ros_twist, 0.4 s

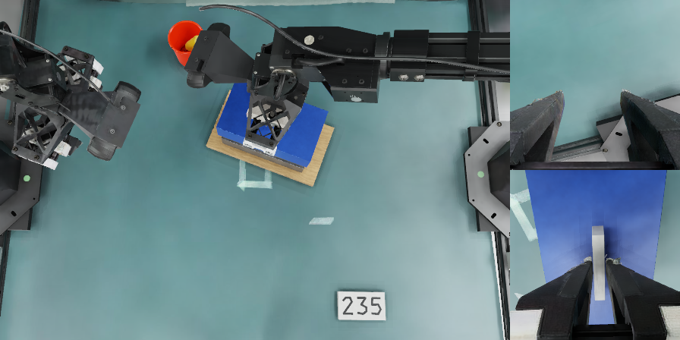R 74 -32 121, 1 4 -100, 94 -35 0, 8. L 48 247 153, 0 -1 -100, -94 35 0, 39. Camera -149 -7 769, 21 1 -98, 0 -100 -1

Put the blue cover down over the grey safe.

right_twist: {linear: {x: -0.001, y: 0.000, z: -0.024}, angular: {x: -0.04, y: 0.00, z: 0.01}}
right_gripper: {position: 0.001}
left_twist: {linear: {x: 0.000, y: 0.000, z: 0.000}, angular: {x: 0.00, y: 0.00, z: 0.00}}
left_gripper: {position: 0.040}
